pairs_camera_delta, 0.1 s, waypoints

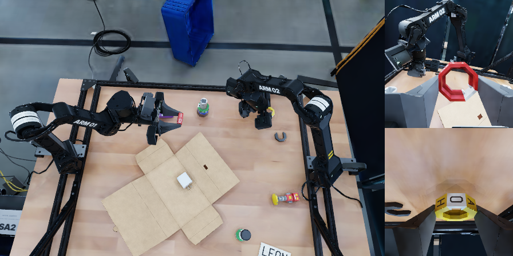R 314 -66 1073, 59 30 75, 3 -93 35, 44. L -47 -28 877, 100 9 -2, -9 82 -57, 43. Camera 992, 1 -38 -92

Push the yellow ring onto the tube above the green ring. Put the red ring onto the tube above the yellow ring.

R: position x=-1 y=+5 z=+7 rotation rx=-1.5 ry=-1.1 rz=+2.6 grip=-44 | L: position x=+16 y=-8 z=-9 rotation rx=-2.0 ry=+4.0 rz=-4.1 grip=-43
